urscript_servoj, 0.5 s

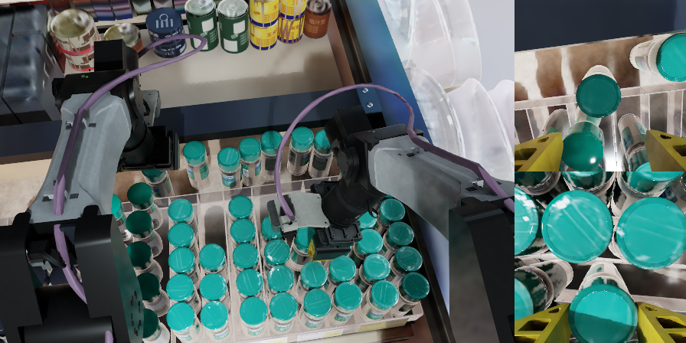R joints 5 120 80 -50 -22 -89, 373 -79 118, -3 38 -92, 100 8 0, 41. L joints -1 136 119 -59 2 4, 519 167 163, 23 -3 -97, -9 -100 1, 56. Camera 106 43 801, 50 -7 -86, -14 -99 0
servoj([0.0955, 2.0970, 1.3989, -0.8650, -0.3925, -1.5520]) # right
rq_move(143) # right
servoj([-0.0192, 2.3793, 2.0839, -1.0363, 0.0263, 0.0667]) # left
rq_move(103) # left

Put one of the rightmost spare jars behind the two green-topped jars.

servoj([0.0949, 2.1051, 1.4090, -0.8688, -0.3870, -1.5567]) # right
rq_move(180) # right
servoj([-0.0144, 2.4548, 2.0920, -0.9695, 0.0271, 0.0718]) # left
rq_move(105) # left
